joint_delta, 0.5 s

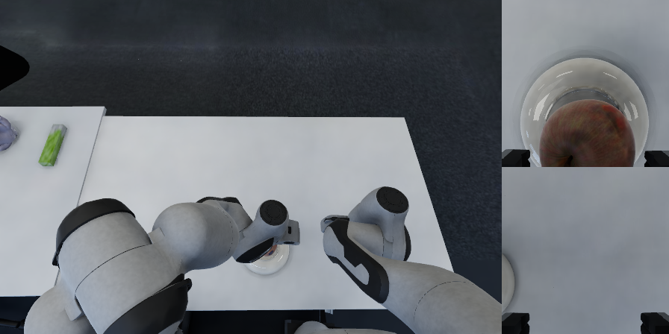R joints 6 -24 -25 -168 -16 146 42, 316 -330 199, 0 1 -100, 1 -100 -1, 76. L joints -45 12 -3 -148 1 160 -4, 295 -81 111, 0 -1 -100, 0 -100 1, 77. Camera 55 -31 1070, 47 2 -88, 8 -100 2

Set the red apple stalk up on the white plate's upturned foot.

R500500500500500500500502 L504383493497484384511501
